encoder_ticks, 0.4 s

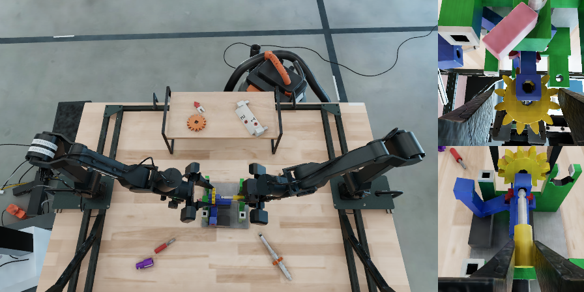R joints 12 86 51 -10 10 9, -51 -63 133, 3 71 -70, 100 -3 1, 15. L joints -8 89 39 19 -3 175, -46 37 135, -6 -85 -52, 100 -3 -6, 53. Camera -295 -10 1042, 43 2 -90, 0 -100 -2
2183,3032,2626,1930,2164,2145,15,1962,3061,2493,2266,2011,4035,53

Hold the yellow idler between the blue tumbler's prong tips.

2183,3032,2626,1930,2164,2145,0,1963,3077,2481,2295,2013,4034,41
